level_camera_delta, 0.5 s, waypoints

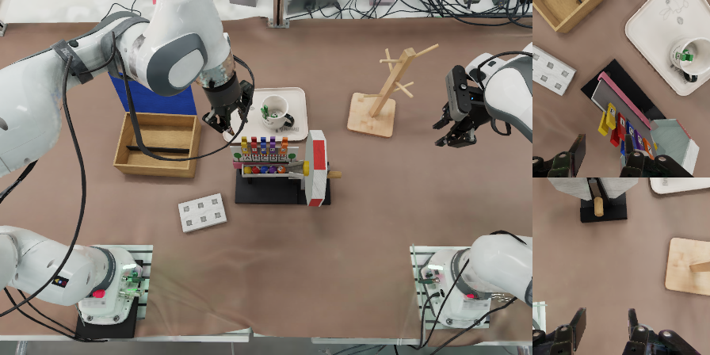R 437 741 370, -22 97 -5, 8 7 99, 45. L -80 700 379, 15 98 -14, 66 1 75, 41. Camera 1046, -1 95 32, 100 1 0

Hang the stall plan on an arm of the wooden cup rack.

R500500500500500500499 L488494489502548475501
